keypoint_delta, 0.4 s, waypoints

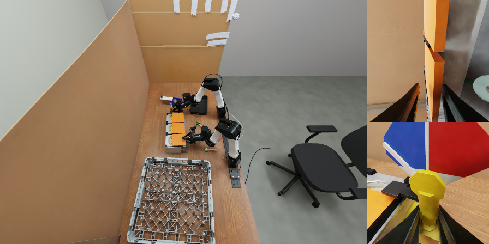R -104 957 871, -89 27 -36, -37 0 93, 23. L 6 942 549, -99 15 -4, 15 99 -1, 33. Camera 1060, 0 79 61, 100 0 0

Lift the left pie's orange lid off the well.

R500505501491501522509501478 L499498500496468501506533501
